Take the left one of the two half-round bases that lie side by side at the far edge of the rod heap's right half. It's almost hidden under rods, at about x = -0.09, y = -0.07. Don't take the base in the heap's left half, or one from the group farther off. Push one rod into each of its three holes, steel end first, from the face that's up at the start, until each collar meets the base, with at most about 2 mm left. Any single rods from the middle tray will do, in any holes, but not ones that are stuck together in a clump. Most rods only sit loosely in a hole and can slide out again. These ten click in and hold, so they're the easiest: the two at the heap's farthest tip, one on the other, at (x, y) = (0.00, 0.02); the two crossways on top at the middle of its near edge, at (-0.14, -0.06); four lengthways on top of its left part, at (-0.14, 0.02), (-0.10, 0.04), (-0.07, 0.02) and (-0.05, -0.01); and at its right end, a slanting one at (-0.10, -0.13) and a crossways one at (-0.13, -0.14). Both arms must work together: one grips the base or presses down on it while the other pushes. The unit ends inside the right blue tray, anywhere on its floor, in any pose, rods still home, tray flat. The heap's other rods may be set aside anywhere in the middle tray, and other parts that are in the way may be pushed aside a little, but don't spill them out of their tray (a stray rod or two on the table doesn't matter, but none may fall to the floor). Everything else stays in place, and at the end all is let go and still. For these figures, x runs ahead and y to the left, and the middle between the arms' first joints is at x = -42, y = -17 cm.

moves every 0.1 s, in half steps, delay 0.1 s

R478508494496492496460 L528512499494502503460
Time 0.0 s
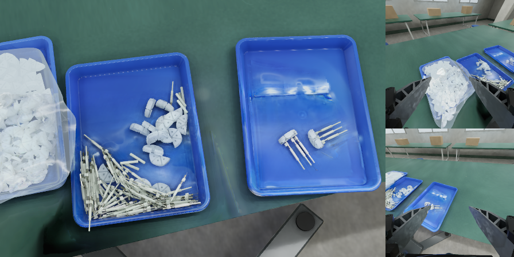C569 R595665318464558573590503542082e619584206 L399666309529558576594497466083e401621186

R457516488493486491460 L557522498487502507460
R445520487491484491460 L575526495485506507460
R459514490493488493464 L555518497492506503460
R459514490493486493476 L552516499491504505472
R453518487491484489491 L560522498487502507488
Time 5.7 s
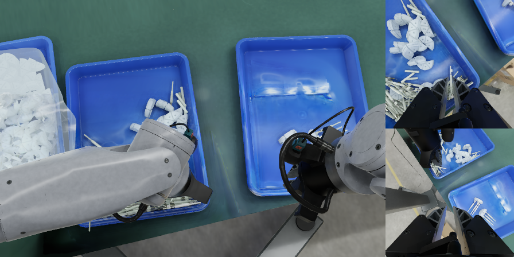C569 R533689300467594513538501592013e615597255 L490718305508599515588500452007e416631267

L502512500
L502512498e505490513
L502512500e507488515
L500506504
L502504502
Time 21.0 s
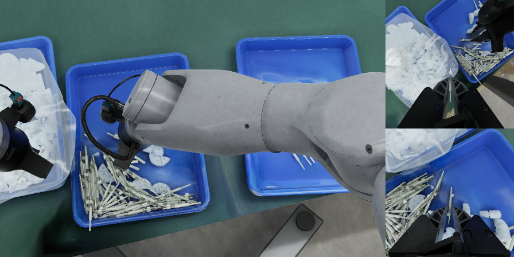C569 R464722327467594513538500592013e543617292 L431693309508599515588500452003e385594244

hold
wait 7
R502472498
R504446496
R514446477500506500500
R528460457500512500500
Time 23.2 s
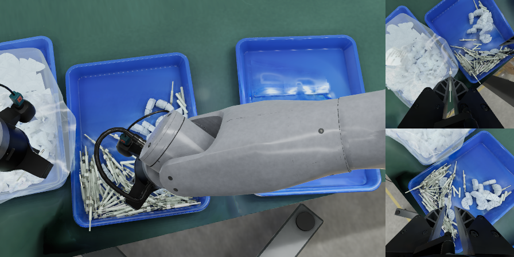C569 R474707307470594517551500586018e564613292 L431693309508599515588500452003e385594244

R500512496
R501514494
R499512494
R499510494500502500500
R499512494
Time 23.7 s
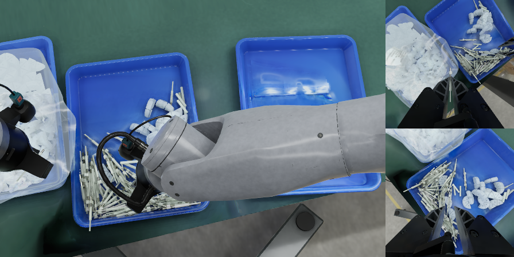C569 R474709307470594518552500586018e564614292 L431693309508599515588500452003e385594244

R499512494
R498508496
R498504498
hold
hold
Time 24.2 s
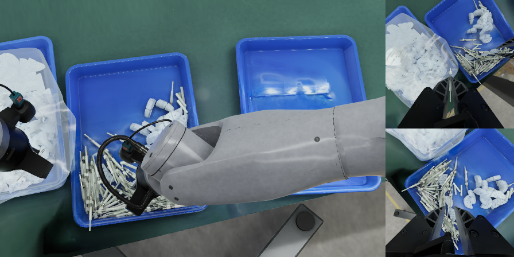C569 R474711306470594518552500585018e564615292 L431693309508599515588500452003e385594244

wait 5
R494514501
R489526505
R492528503
R494524503
R496514502
R496510500
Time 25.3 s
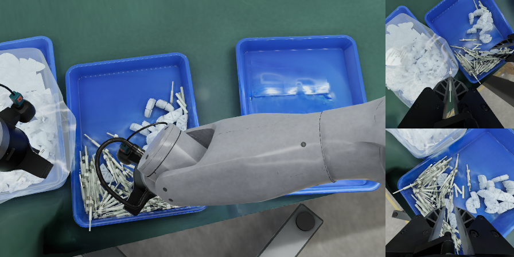C569 R473716307470594518552500585018e561618291 L431693309508599515588500452003e385594244

R496510502
R496512502
R496510502
R496510500
R498510502
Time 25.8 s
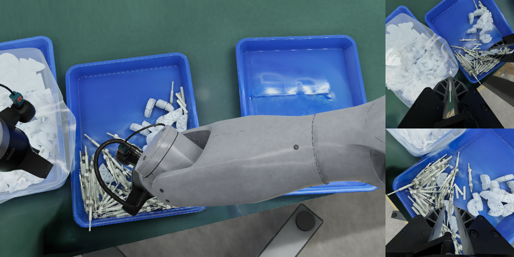C569 R472719307470594518552500585018e559619291 L431693309508599515588500452003e385594244

R498510502
R498506500
hold
hold
hold
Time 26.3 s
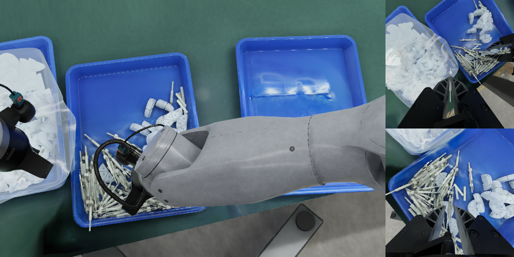C569 R471720308470594518552500585018e558620291 L431693309508599515588500452003e385594244

R500500498500500500495
R500500498500500500495
R500500498500500500495
R500500500500502500495
R500500500500500500495
R502500502500500500495
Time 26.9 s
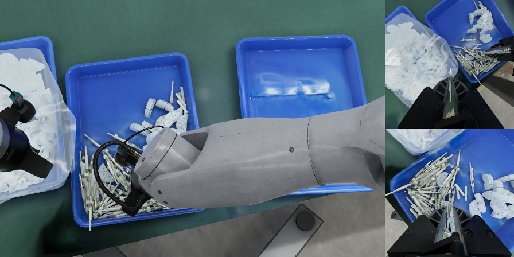C569 R471720307470594518552500585009e558620290 L431693309508599515588500452003e385594244

R502500502500500500495
R502500502500500500495
R502500502500500500495
R502500502500500500509
hold
hold
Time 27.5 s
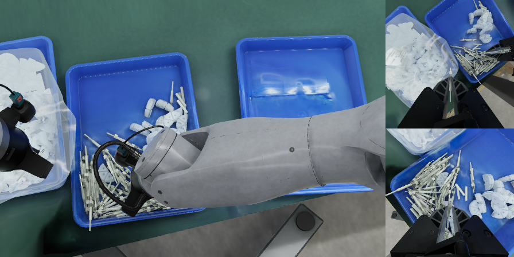C569 R471720307470594518552501585007e558620291 L431693309508599515588500452003e385594244

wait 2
R503494508
R505488513
R505472515
R503458512
R499470510
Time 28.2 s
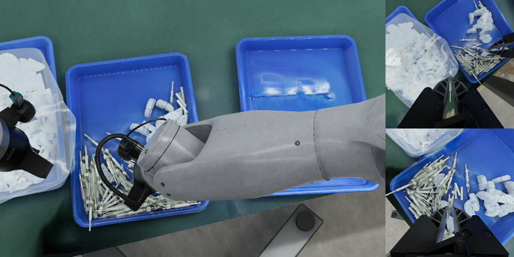C569 R472717309470594518552500585007e559618291 L431693309508599515588500452003e385594244

R498488504
R498498496
R498498498
hold
R496498498
R496498498
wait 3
R482500522
R465498549
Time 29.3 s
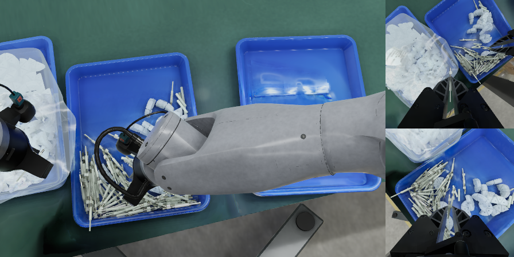C569 R472714311470594518552501585007e560616292 L431693309508599515588500452003e385594244

R462496557
R465502547
R472508537
R477508532
R484508523
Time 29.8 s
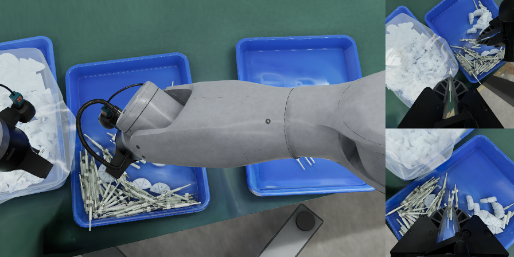C569 R464715322470594518552501585007e550616293 L431693309508599515588500452003e385594244

R493514511
R498520502
R500520498
R500516500
R500514500
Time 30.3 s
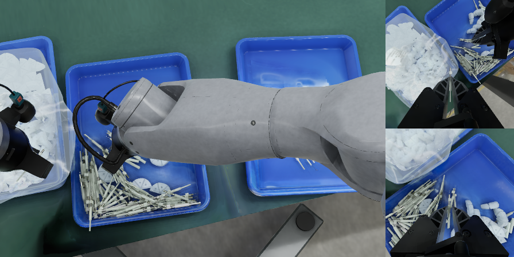C569 R462718325470594518552500585007e546617292 L431693309508599515588500452003e385594244

R500514500
R500514498
R500514500
R500510500
R500506500
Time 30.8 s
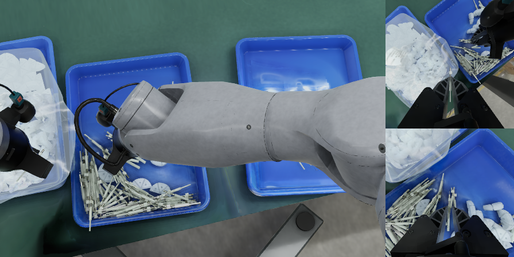C569 R462721325470594518552500585007e545619291 L431693309508599515588500452003e385594244

hold
hold
hold
R500502498500500500514
R500502498500500500512
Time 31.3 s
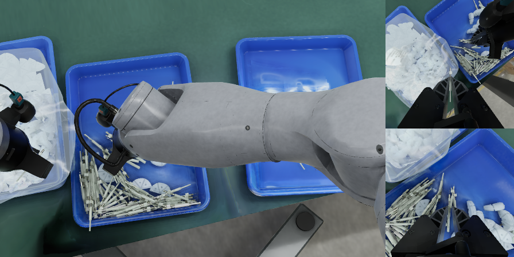C569 R462721325470594518552500585009e545619291 L431693309508599515588500452003e385594244

R500500500500500500506
hold
hold
hold
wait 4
R502476498
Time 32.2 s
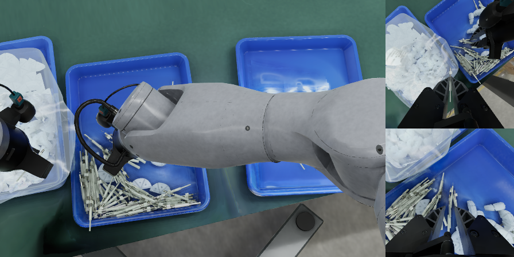C569 R462721325470594518552501585018e545618291 L431693309508599515588500452003e385594244

R504450496
R511454495502490504509
R519472492503478508509
R532488485501472510505
R534492481501470510500
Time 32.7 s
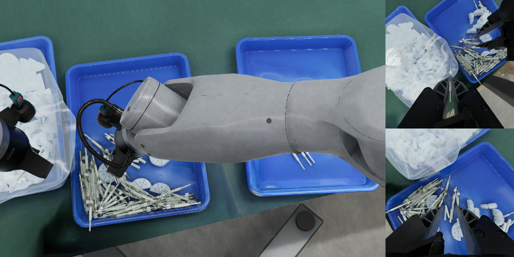C569 R464713321464592515542502591026e552613293 L431693309508599515588500452003e385594244

R536494481503470508500
R534492479503470510500
R536492479503470510500
R536494481501470510500
R534494481501470510500
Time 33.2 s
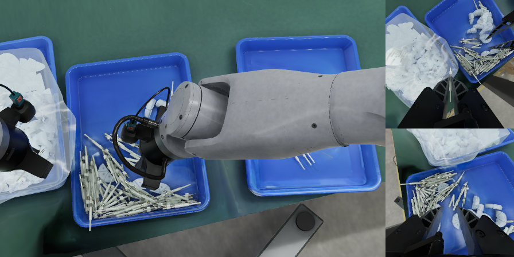C569 R471711315452588504513503599027e561607295 L431693309508599515588500452003e385594244

R534494483503472508500
R523496490502484504500
R517498492501482506500
R516498485501476508500
R519502494502484504500
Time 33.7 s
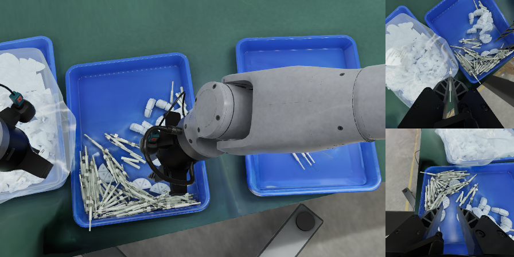C569 R476710310446584493490501599027e565604295 L431693309508599515588500452003e385594244

R506504499502494502500
R500508498
R496512496500498502500
R496512496
R496510496
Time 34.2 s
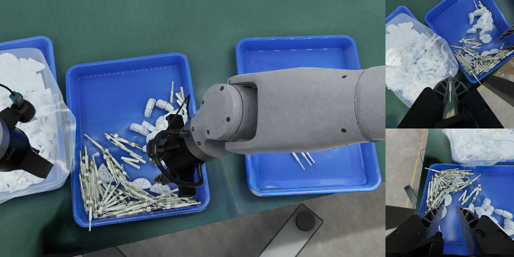C569 R477712309444583491484500599027e566605294 L431693309508599515588500452003e385594244

R497510494500498500500
R497510494
R496506496
hold
hold
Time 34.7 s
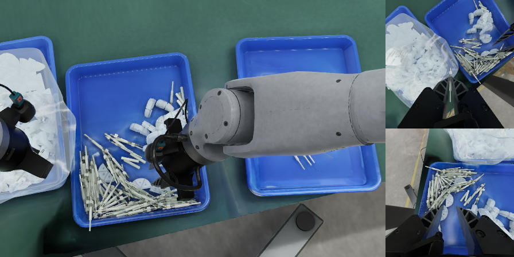C569 R477714308445583490483500599027e564606294 L431693309508599515588500452003e385594244

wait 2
R492514499
R486526501
R486524497
R488518495
R490516497
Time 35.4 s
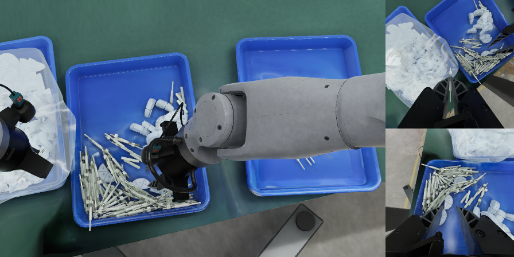C569 R475718308445583491483500599027e562609294 L431693309508599515588500452003e385594244

R490516497
R492512497
R494508497
R494506497
R492508497
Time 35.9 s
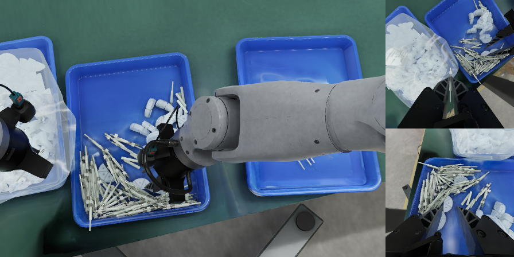C569 R473720308445583490483500599028e559611294 L431693309508599515588500452003e385594244

R488512495
R486514495
R486514495
R486514495
R486514495
R486514495
R486514495
R486516495
R486514495
R486514495
R486514495
R486514495
R486514495
R486514495
R486516495
R486514495
R487512493
R489510491
R489512491
R489512491
R489512491
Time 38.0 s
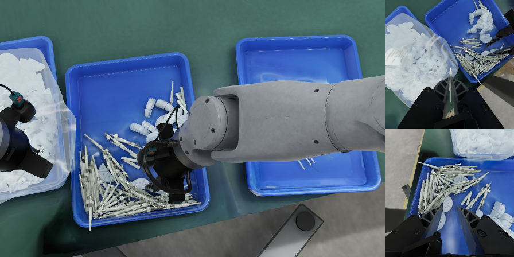C569 R473720308445583491483500599028e559611294 L431693309508599515588500452003e385594244

R489510491
R489510491
R489512491
R489512491
R489510491
R489510491
R489512491
R489512491
R489510491
R489510491
R495504493
R501498494
R501496494
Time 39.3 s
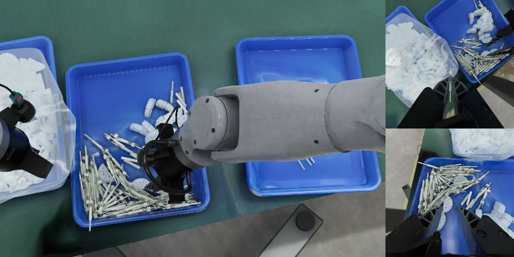C569 R473720308445583491483500599028e559611294 L431693309508599515588500452003e385594244

R502498496
R500502500
R498506502
R494506497
R492506495
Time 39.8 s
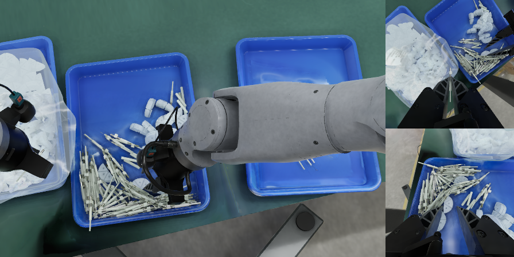C569 R473721308445583491483500599028e559611294 L431693309508599515588500452003e385594244

R492508497
R492508497
R492506495
R494502495
R497500494
